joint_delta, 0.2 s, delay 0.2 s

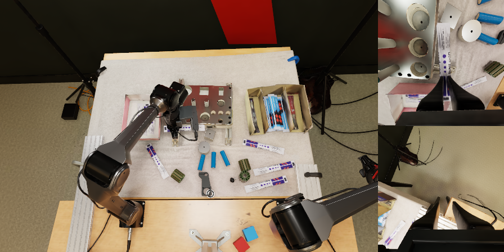R joints -68 59 -48 65 0 -1, 90 -506 163, 13 -29 -95, -92 -40 0, 28. L joints -26 102 -77 73 1 56, 310 122 97, -3 0 -100, -99 -11 3, 9. Camera -38 -1 955, 38 8 -92, 0 -100 -8

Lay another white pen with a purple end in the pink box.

R500500500500500500501 L500485468545500500491
